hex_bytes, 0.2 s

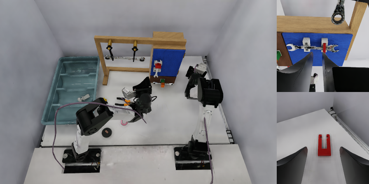R 424 877 723, 42 6 90, 91 2 -42, 64. L 56 728 538, -15 0 99, -3 -100 -1, 20. Camera 942, 1 85 53, 100 -1 0

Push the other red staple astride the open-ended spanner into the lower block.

76D80B85F8008008005E8800800800800800800CA2
